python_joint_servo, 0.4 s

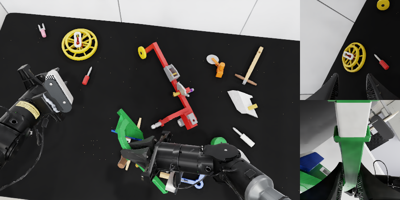R joints 37 92 -45 -74 -45 -97, 220 52 158, 9 94 -34, -80 27 53, 14. L joints -14 69 -46 18 11 39, 372 236 197, 84 -14 -53, -53 -45 -72, 32. Camera 103 -8 800, 36 3 -93, 9 -100 0
right.servo_j([0.650, 1.603, -0.794, -1.300, -0.778, -1.700])
right.gripper.move(0.014)
left.servo_j([-0.240, 1.213, -0.804, 0.319, 0.200, 0.676])
left.gripper.move(0.032)

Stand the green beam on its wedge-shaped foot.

right.gripper.move(0.000)
left.servo_j([-0.155, 1.128, -0.650, 0.727, -0.237, 0.154])
